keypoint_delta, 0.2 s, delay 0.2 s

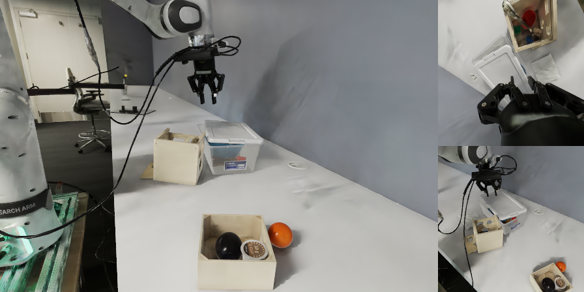R -35 120 870, 12 99 6, -91 9 39, 43. Camera 366, 1 32 95, 100 -3 0

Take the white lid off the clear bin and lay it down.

R489525564517491508520502479
